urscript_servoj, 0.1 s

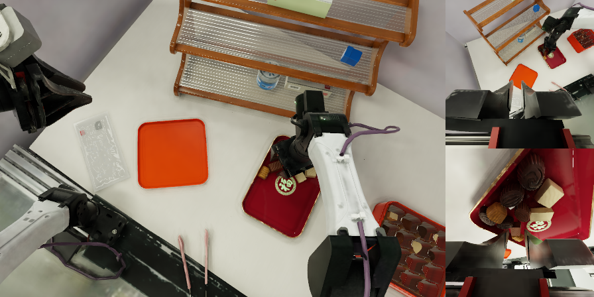R joints 32 139 118 -69 0 66, 373 -46 23, -1 0 -100, -58 -81 1, 36. L joints 15 54 88 -71 36 24, 207 283 372, 80 -36 -48, -40 -92 1, 20. Camera 150 -1 762, 24 14 -96, 53 -85 1
servoj([0.5588, 2.4333, 2.0530, -1.2042, 0.0006, 1.1447]) # right
rq_move(150) # right
servoj([0.2651, 0.9410, 1.5351, -1.2449, 0.6324, 0.4178]) # left
rq_move(196) # left

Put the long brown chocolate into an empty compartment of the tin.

servoj([0.5588, 2.4333, 2.0530, -1.2042, -0.0011, 1.1446]) # right
rq_move(187) # right
rq_move(197) # left
